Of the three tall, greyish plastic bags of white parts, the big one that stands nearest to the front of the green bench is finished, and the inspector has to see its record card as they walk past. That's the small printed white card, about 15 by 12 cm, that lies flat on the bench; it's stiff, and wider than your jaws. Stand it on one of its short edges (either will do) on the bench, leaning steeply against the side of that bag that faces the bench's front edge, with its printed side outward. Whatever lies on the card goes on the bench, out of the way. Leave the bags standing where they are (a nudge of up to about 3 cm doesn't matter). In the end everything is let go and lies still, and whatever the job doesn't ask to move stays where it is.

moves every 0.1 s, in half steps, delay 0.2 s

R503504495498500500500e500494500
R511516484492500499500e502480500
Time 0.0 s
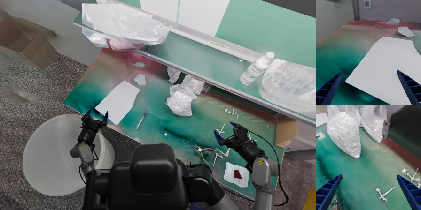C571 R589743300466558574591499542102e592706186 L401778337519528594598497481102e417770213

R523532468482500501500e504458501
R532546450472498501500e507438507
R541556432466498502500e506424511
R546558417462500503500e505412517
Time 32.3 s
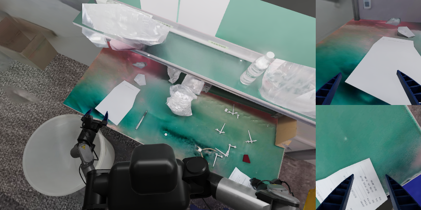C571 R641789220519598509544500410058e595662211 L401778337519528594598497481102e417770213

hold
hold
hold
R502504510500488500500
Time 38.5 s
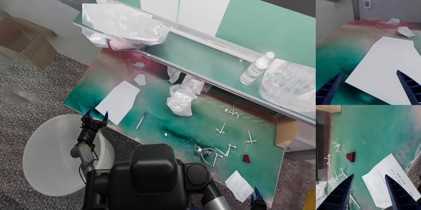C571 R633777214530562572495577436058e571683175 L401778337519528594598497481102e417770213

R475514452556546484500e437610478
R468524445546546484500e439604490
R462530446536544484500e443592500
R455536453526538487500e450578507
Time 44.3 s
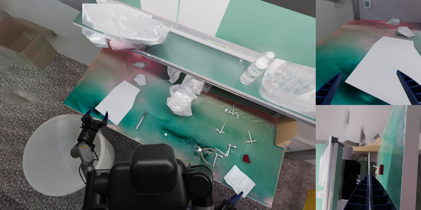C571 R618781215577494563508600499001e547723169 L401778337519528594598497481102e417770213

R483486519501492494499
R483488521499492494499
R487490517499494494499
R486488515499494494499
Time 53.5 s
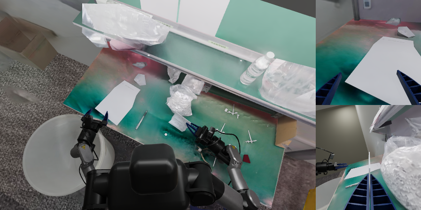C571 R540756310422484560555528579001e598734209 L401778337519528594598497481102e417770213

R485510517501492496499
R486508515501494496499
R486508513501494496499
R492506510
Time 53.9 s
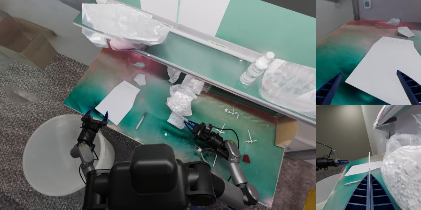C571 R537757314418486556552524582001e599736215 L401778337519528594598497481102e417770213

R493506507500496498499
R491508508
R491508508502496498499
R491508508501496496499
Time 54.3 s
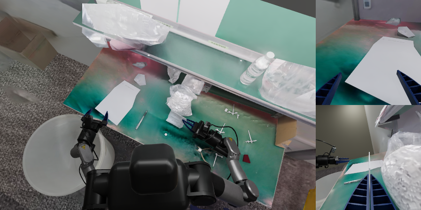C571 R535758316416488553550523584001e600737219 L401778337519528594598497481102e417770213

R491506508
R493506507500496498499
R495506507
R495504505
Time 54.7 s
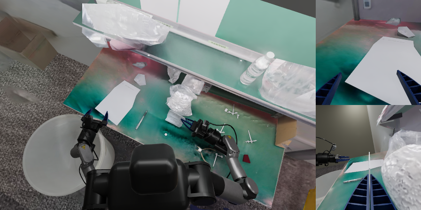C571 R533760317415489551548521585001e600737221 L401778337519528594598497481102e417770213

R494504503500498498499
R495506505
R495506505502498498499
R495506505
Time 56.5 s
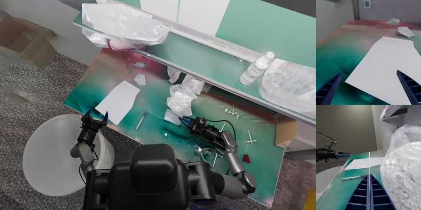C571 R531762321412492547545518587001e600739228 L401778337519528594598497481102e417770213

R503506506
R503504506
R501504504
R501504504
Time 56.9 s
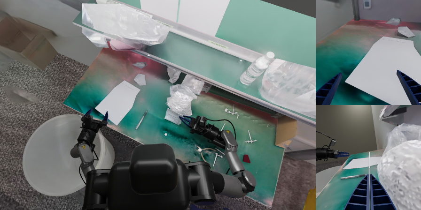C571 R532763322412492547545518587001e600740229 L401778337519528594598497481102e417770213

R501504504
R501504504
R501506504
R500506502
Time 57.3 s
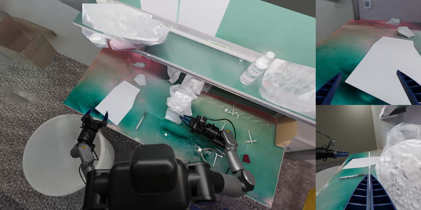C571 R532764323412492547545518587001e600740230 L401778337519528594598497481102e417770213

R500506500
R500506500
R500506500
R498506500
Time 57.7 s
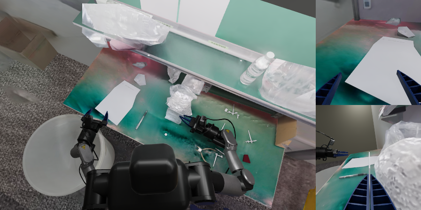C571 R532765324412492547545519587001e599741231 L401778337519528594598497481102e417770213

R498504500
hold
hold
hold
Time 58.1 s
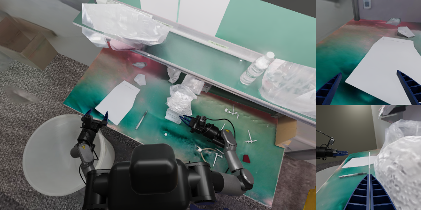C571 R532766324412492547545519587001e599741231 L401778337519528594598497481102e417770213

hold
hold
R500502500500500500530
R500502500500500500530
R500500500500500500520
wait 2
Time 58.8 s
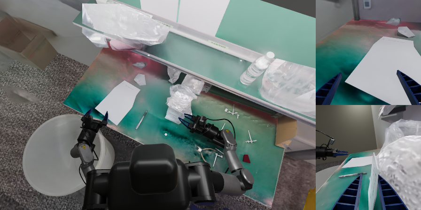C571 R532767324412492547545519587028e599741231 L401778337519528594598497481102e417770213

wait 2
R509500494
R518498489
R526500487
R529500489
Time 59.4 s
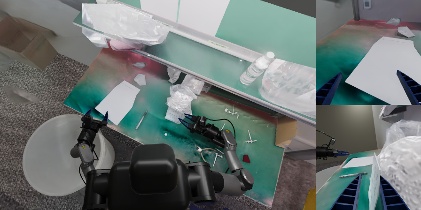C571 R533766323412492547545518588030e599741231 L401778337519528594598497481102e417770213

R531500489
R530498487
R526496487
R524496488
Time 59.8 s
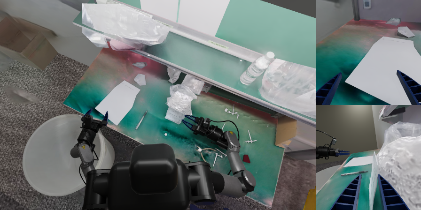C571 R538766320412491547545518588030e600739229 L401778337519528594598497481102e417770213

R522494488
R520494488
R519494491
R515496491
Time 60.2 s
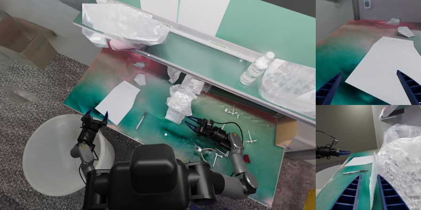C571 R542764318412492547545518587030e601737227 L401778337519528594598497481102e417770213

R516492489
R520486486
R520482484
R520482484
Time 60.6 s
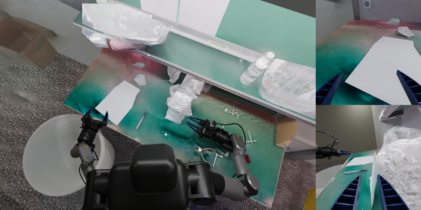C571 R545763316412492547545518587030e602735225 L401778337519528594598497481102e417770213

R518484485
R510492490
R505498495
hold
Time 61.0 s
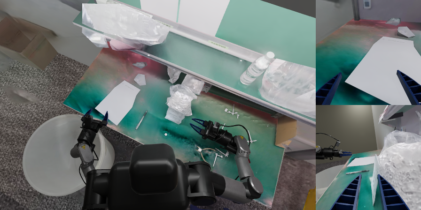C571 R548760313412492547545518587030e604732223 L401778337519528594598497481102e417770213

hold
hold
hold
hold
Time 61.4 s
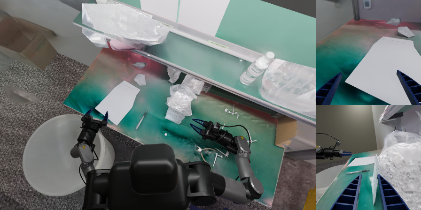C571 R549759312412492547545518587030e604732222 L401778337519528594598497481102e417770213

hold
hold
hold
hold
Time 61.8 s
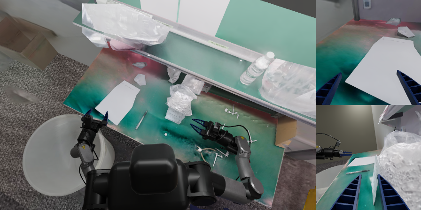C571 R549759312412492547545518587030e604732222 L401778337519528594598497481102e417770213

hold
hold
hold
hold
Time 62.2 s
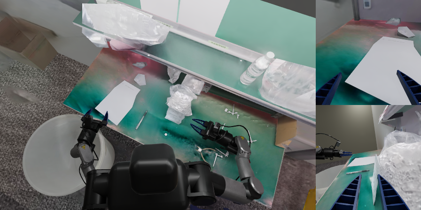C571 R549759312412492547545518587030e604732222 L401778337519528594598497481102e417770213

done
